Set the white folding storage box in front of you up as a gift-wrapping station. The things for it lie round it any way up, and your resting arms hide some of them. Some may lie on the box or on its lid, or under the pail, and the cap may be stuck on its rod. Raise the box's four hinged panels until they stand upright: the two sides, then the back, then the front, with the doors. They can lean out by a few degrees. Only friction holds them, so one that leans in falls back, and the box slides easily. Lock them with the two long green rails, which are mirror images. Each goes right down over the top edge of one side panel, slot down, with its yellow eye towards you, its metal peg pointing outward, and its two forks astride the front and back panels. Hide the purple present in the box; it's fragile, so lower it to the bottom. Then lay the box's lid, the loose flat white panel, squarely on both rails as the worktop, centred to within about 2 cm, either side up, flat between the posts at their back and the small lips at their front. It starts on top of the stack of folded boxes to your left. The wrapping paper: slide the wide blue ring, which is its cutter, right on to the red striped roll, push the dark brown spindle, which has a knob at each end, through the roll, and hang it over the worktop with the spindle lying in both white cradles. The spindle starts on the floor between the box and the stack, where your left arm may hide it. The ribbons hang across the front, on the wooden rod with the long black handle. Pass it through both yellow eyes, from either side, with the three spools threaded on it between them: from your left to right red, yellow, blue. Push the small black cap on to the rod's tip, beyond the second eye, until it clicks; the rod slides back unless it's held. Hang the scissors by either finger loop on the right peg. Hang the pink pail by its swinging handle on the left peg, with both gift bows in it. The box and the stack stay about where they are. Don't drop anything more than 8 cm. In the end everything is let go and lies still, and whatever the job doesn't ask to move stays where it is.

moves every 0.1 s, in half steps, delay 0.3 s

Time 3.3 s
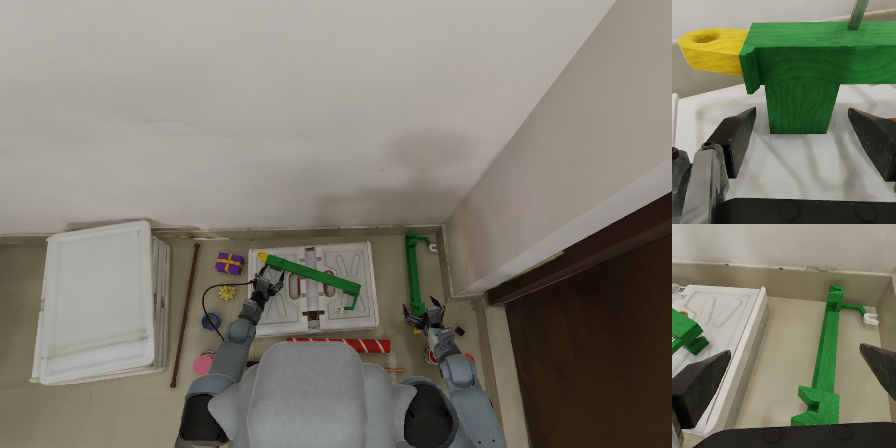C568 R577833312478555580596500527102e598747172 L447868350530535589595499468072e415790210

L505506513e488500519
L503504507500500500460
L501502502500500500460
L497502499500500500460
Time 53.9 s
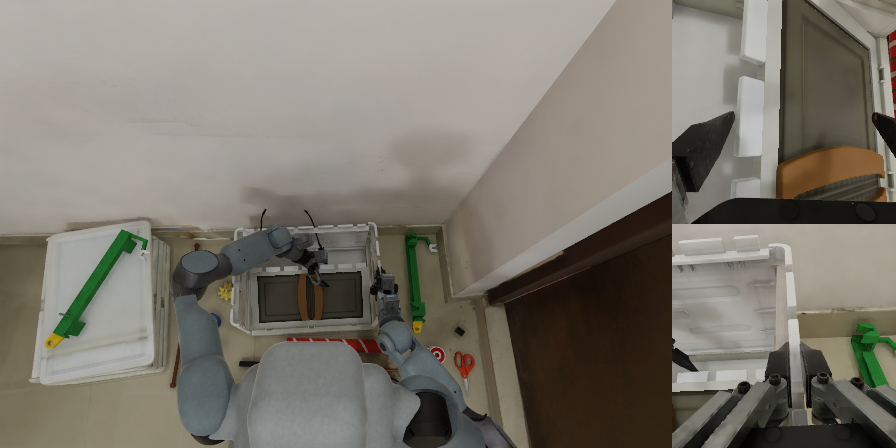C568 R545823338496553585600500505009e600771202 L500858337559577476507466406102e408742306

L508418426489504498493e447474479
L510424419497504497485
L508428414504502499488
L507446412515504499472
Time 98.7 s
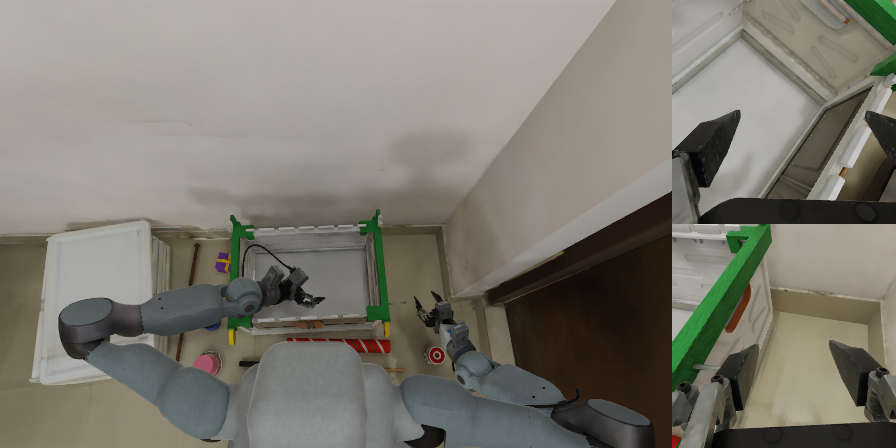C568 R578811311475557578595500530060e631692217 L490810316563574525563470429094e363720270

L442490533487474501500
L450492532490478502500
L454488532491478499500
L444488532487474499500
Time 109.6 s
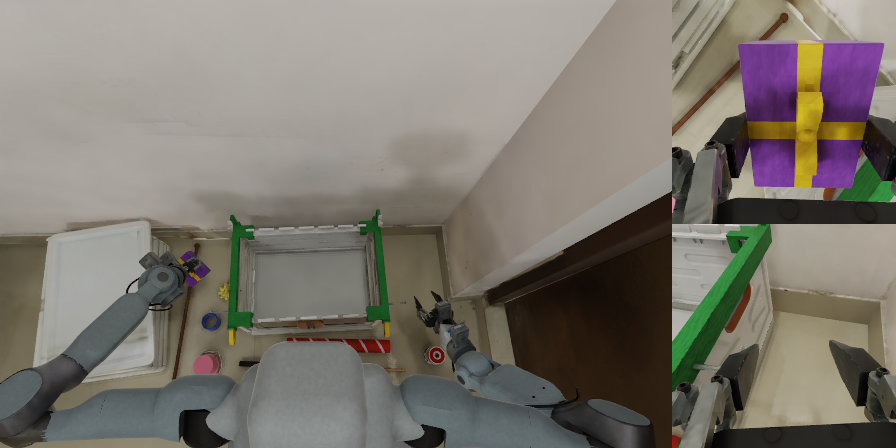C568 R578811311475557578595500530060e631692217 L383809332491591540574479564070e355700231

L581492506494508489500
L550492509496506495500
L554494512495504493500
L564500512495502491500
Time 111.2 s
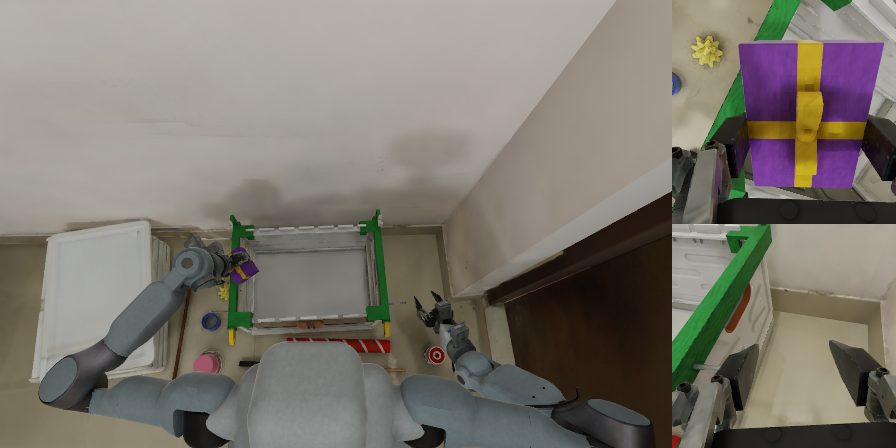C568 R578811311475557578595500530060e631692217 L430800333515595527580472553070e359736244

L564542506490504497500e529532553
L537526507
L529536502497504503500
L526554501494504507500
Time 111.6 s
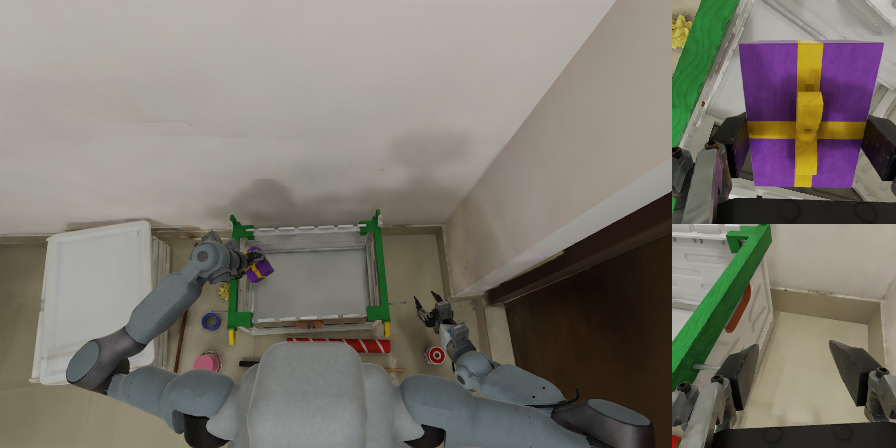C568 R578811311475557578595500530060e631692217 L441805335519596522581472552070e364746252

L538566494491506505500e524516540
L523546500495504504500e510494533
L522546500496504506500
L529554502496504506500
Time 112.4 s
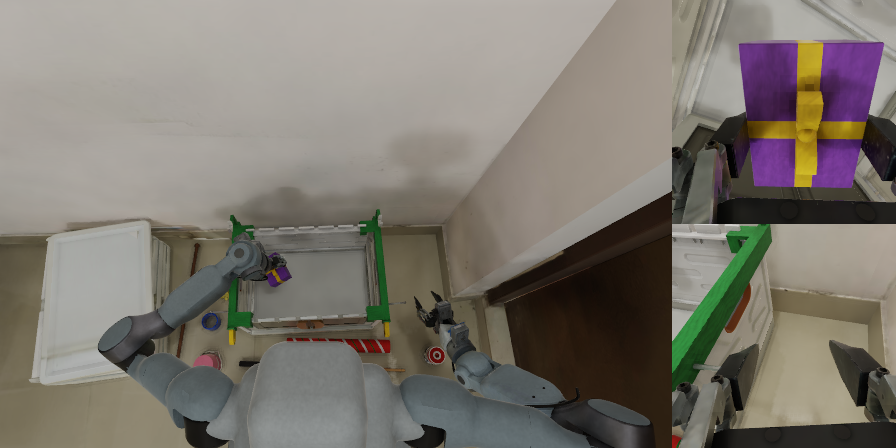C568 R578811311475557578595500530060e631692217 L453822335514598515585481549070e373754265

L534566500494504507500
L522548496495504504500
L519548499495504504500e523500532
L526558501494504507500e533500541
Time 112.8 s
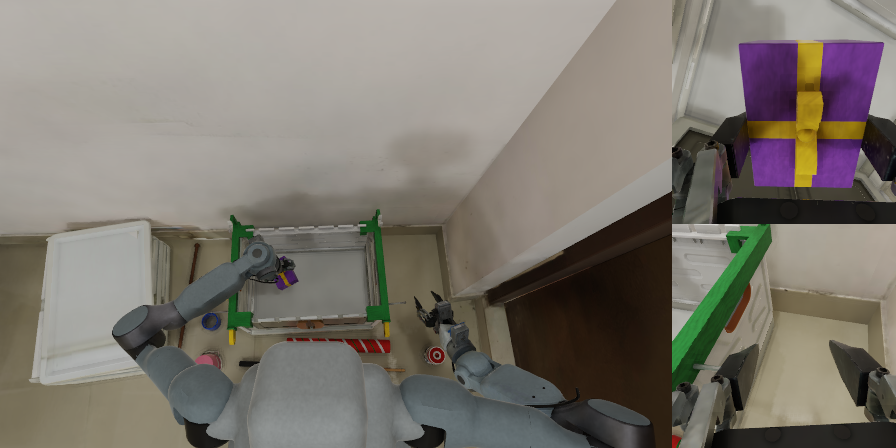C568 R578811311475557578595500530060e631692217 L460835335509599510588487546070e379756272

L532566499493504509500
L522546500496502506500
L519548499498502505500
L522560502496504506500e537508529
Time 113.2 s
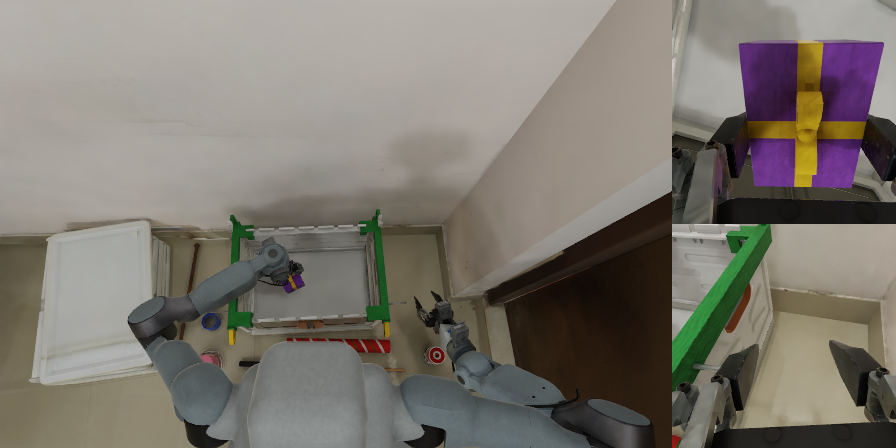C568 R578811311475557578595500530060e631692217 L465846334505600506590493544070e386759278

L531570492493504505500e548510535
L513548501496502506500
L505552502
L506564504
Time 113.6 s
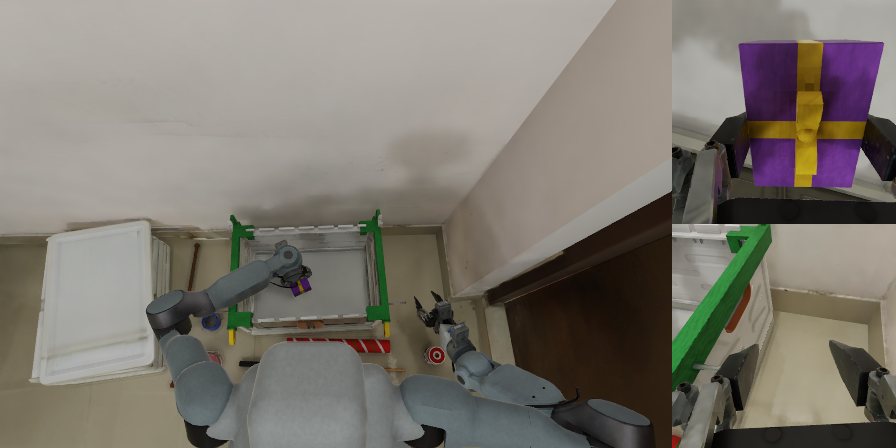C568 R578811311475557578595500530060e631692217 L471857333502600503591497541070e393762283

L503572497497502503500
L500554496
L500544500
L498540501
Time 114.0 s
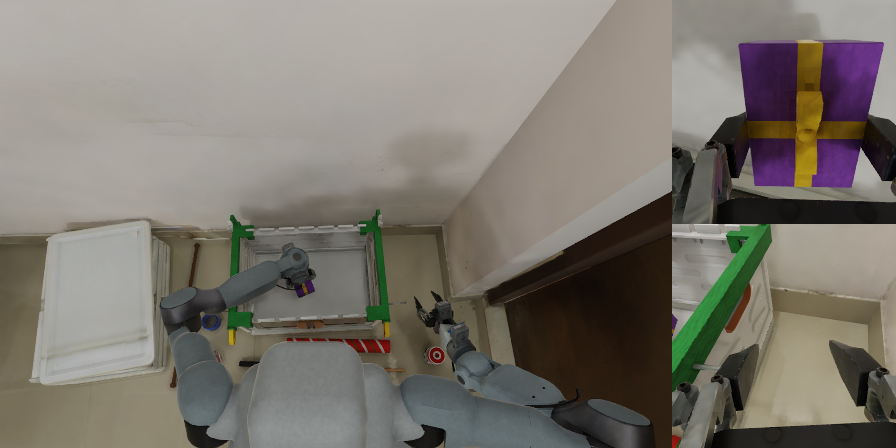C568 R578811311475557578595500530060e631692217 L473868334500600502592499540070e400765286

L497538497
L499530498
L500524500
L500520500
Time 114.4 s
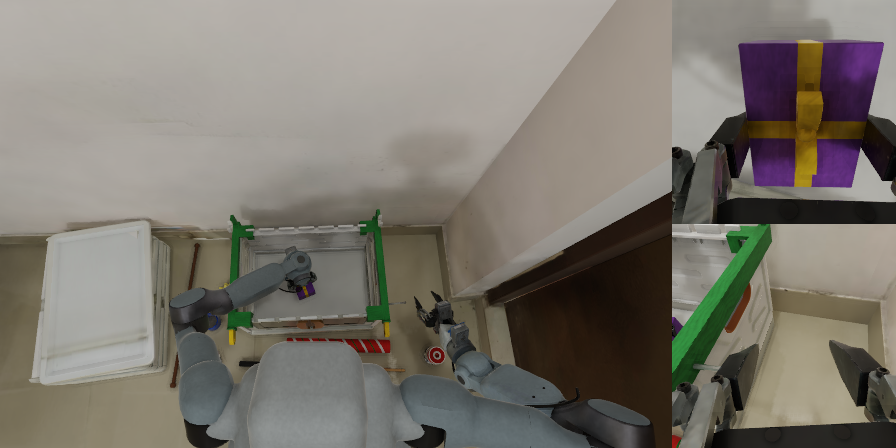C568 R578811311475557578595500530060e631692217 L474877334499600501592501539070e404768286

L500518500
L499516498
L499516498
L500518500
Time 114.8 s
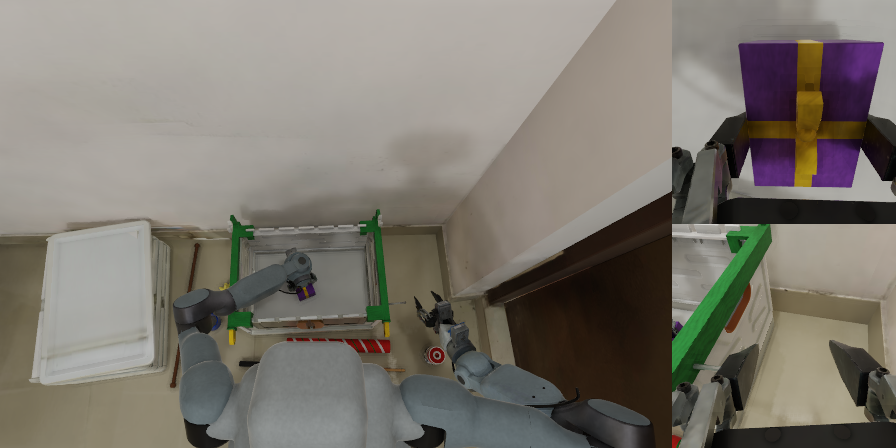C568 R578811311475557578595500530060e631692217 L473881334499600501592501540070e406769285

L502514499
L501506497500500500521
L500502500500500500521
L500502500500500500516
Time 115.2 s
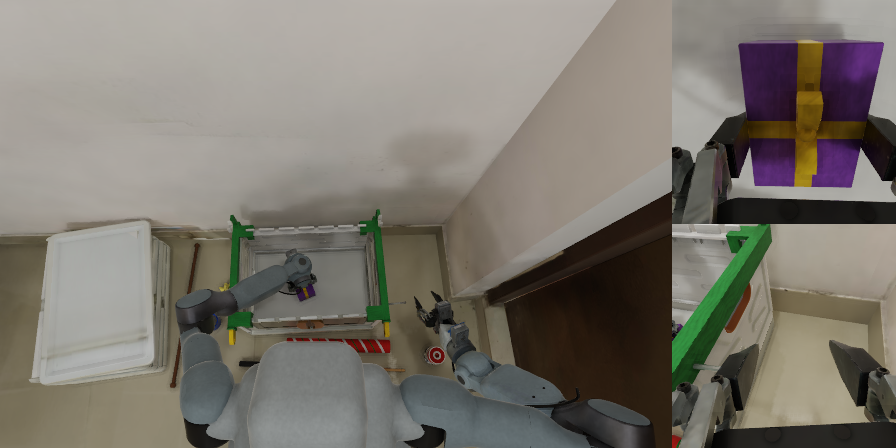C568 R578811311475557578595500530060e631692217 L473884334499600501592501540070e407770285

hold
hold
hold
hold
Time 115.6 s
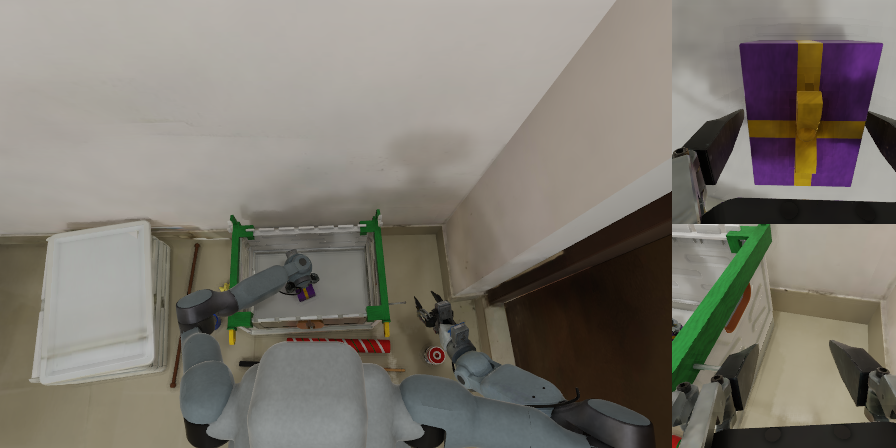C568 R578811311475557578595500530060e631692217 L473885334499600501592501540089e407770285

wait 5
L500466500
L500432500
L494400513509500501494
L487386518518504502494
L472390521526508507487
L463396527533508509487
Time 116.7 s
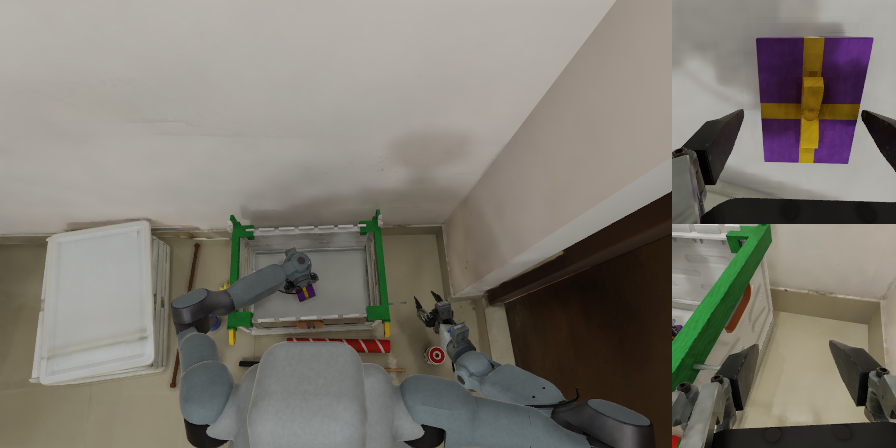C568 R578811311475557578595500530060e631692217 L472877333497600501592502540089e403768285

L460400524536510510487
L457400521537510512487
L459400522534510511487
L459402522534510511487
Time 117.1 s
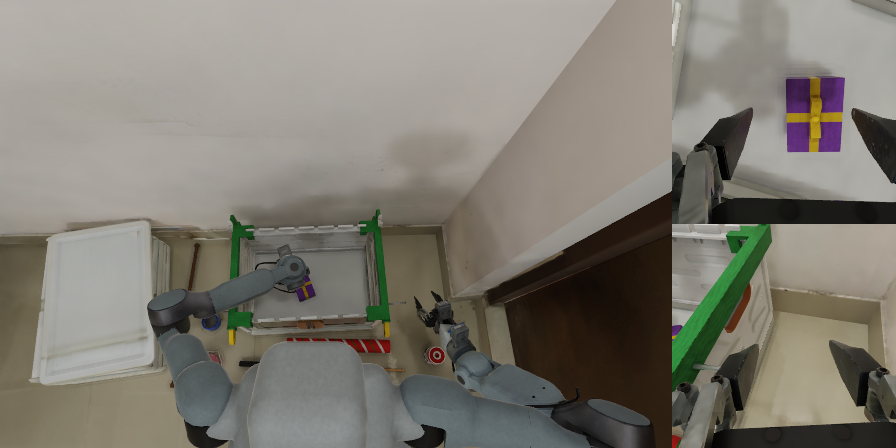C568 R578811311475557578595500530060e631692217 L464856339491597522593500537075e391760283

L455402523536508510487
L456404519534508511487
L451404518533508513487
L451404518533510513490
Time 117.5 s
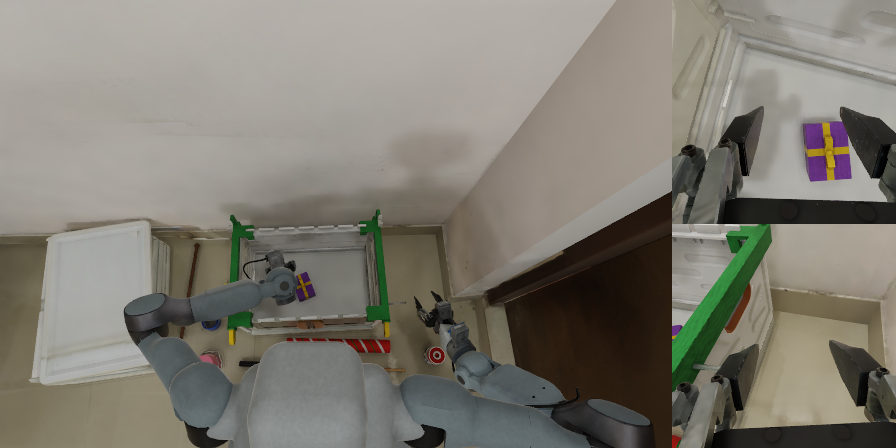C568 R578811311475557578595500530060e631692217 L454836345485587547595500531058e381752279

L441412514530512518494
L434420508526512524500
L430434501521512528500
L425440499518512530500
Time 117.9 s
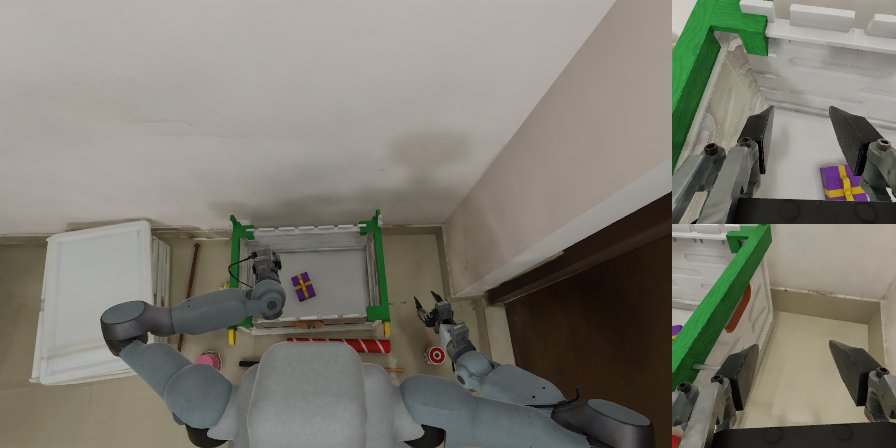C568 R578811311475557578595500530060e631692217 L443816350480570568597503525043e372744273

L422444497516512530500
L425442499518512530500
L424444497516512530500e468462431
L421446496516510532500e470458426
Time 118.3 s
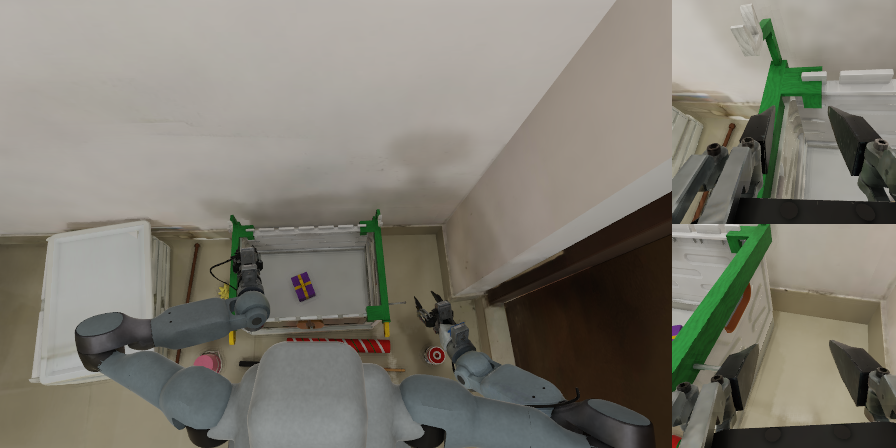C568 R578811311475557578595500530060e631692217 L427802351474553581596520518042e364735264

L419448496516510532500
L421452494514510531500
L422468485514508531500
L428484478513506529500
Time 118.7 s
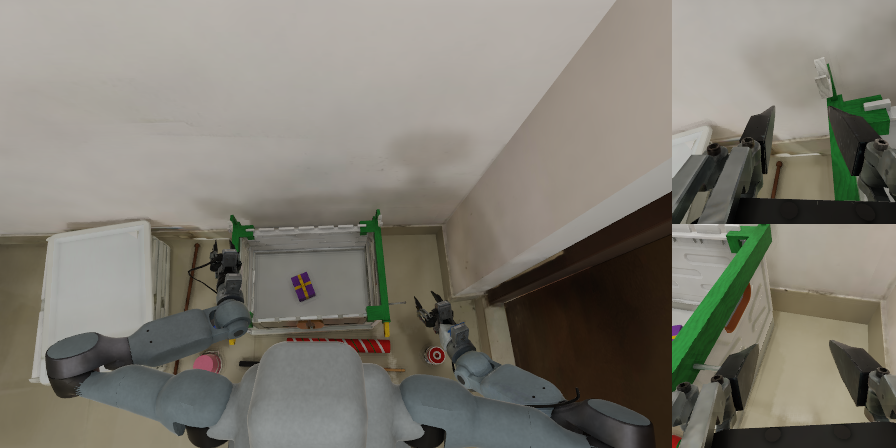C568 R578811311475557578595500530060e631692217 L412790351471535589590540513042e357726250

L445500480506502521500
L448510475506500521500
L444514466509500524500
L438524461505498524500
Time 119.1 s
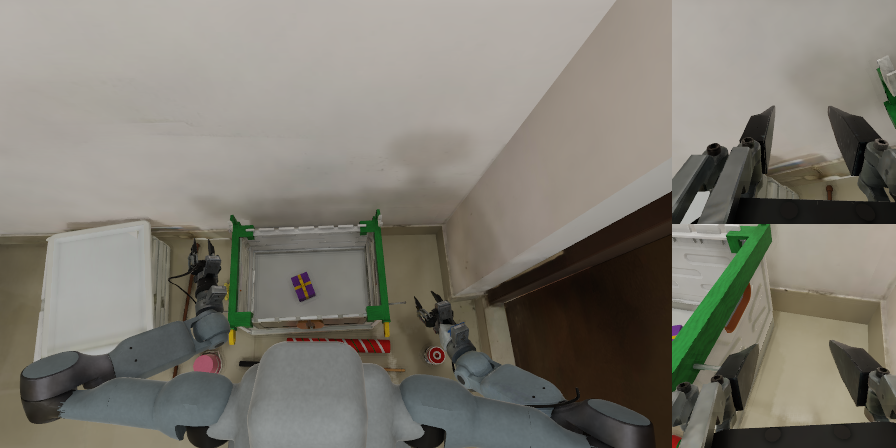C568 R578811311475557578595500530060e631692217 L398784348471519594581557513042e355717240

L441524462505498524500
L440524461507498525500
L440528461507498523500
L443528462507498525500
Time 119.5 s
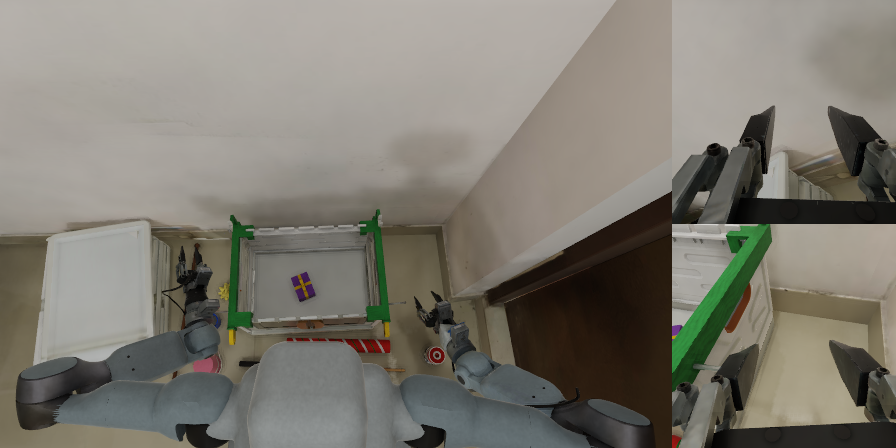C568 R578811311475557578595500530060e631692217 L388786342470509595571569516042e354716238

L440528461508498527500
L445530461505498526500
L449536462506498528500
L453542460507496529500
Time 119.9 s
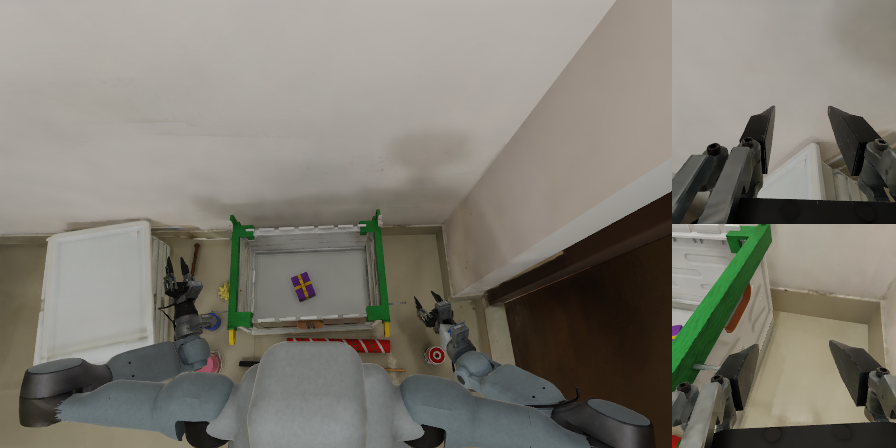C568 R578811311475557578595500530060e631692217 L377791335468497595557579521042e354718238

L454542458506494528500e512568431
L453550454507492529500e523578425
L460560457505492530500
L471552468504494526500
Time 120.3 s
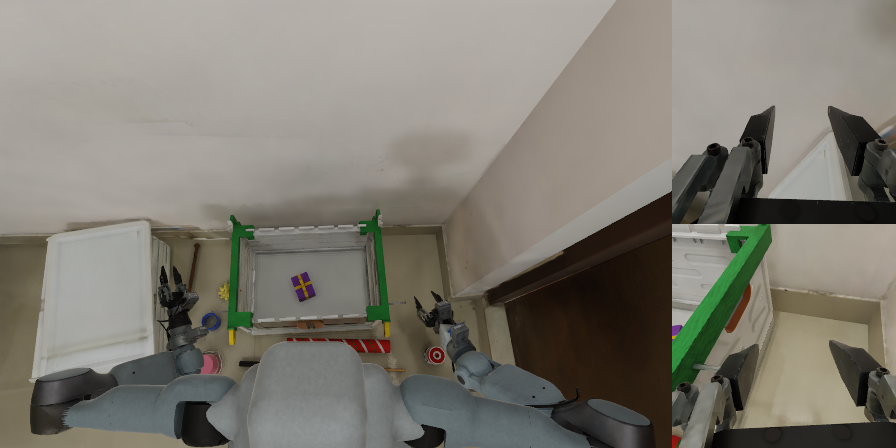C568 R578811311475557578595500530060e631692217 L371796330470489595546586524042e355725234

L476550471505494526500
L479554472506492528500
L478554470503492525500
L479552472505494526500e559578458
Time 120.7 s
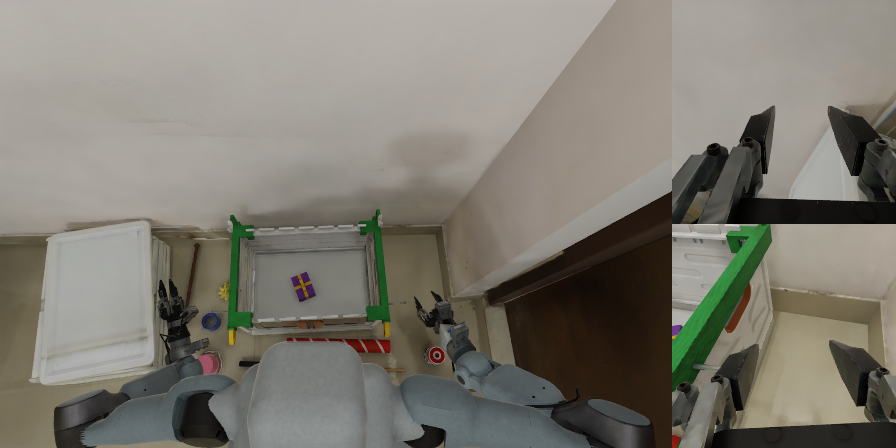C568 R578811311475557578595500530060e631692217 L365809321471478593525592530042e362743220

L478556470507494529500e578590458
L475558469503490525500
L465554498494486513500
L464548531490484502500e542542499
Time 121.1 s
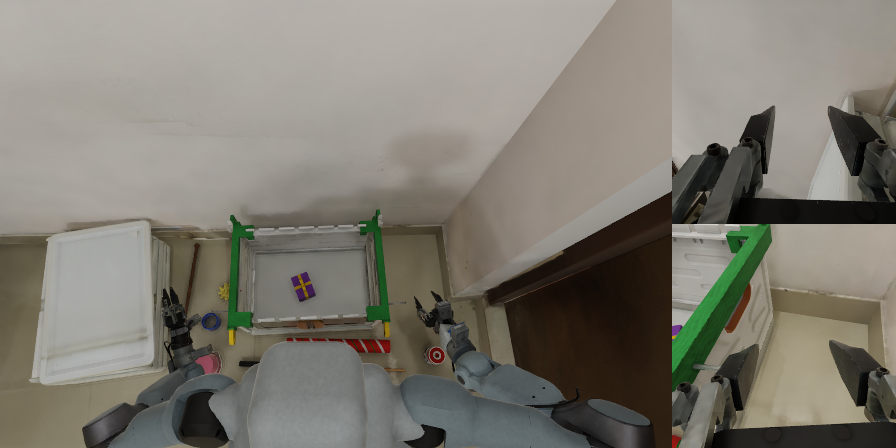C568 R578811311475557578595500530060e631692217 L364818317473469591509594534042e371758213

L473536536492486497500e538536494
L469518525488478496500
L465510526480474497500
L484494521488484496500
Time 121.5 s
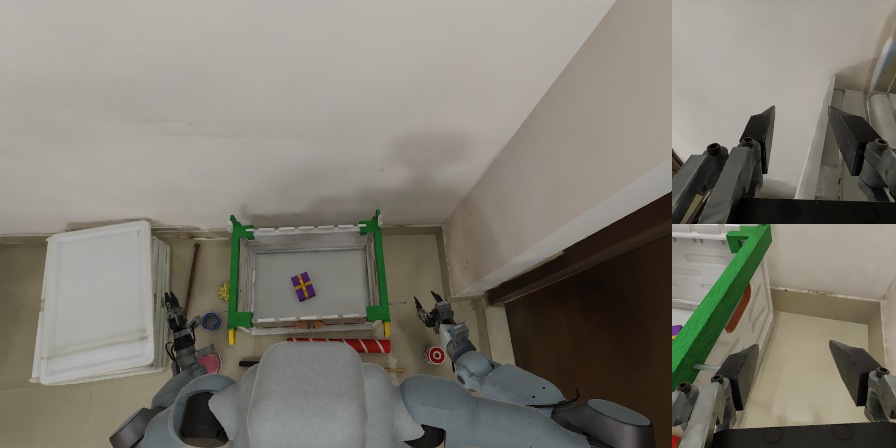C568 R578811311475557578595500530060e631692217 L360832317468471590498595530042e383770209

L489492517490486497500e504498483
L482500515486482497500e508500482
L483494517490482495500
L492492512495490498500
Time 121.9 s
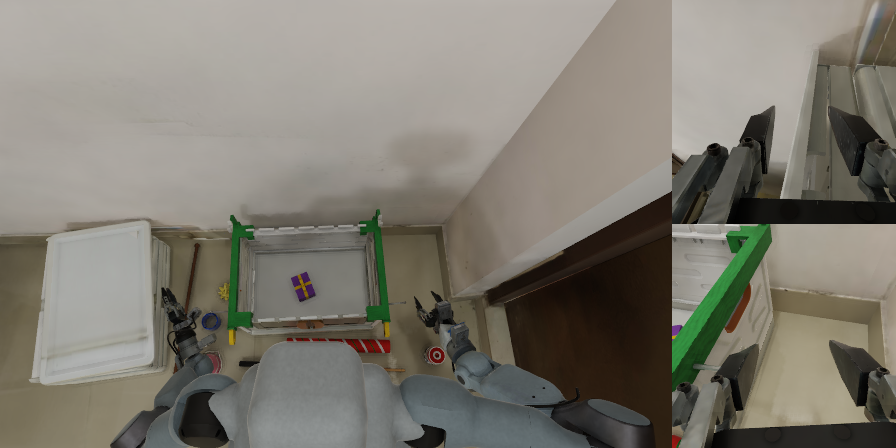C568 R578811311475557578595500530060e631692217 L355834321456481588496598519042e384771207

L495494508496492500500
L488498509493490498500
L488496513492490497500
L490494514493490498500
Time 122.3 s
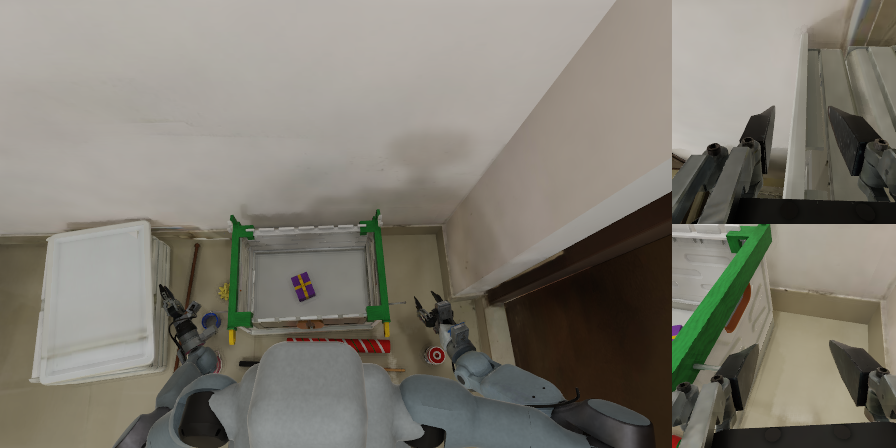C568 R578811311475557578595500530060e631692217 L351835323446490583496600509042e385771205

L490494514493488498500
L493494511496492500500
L499492509
L500496504
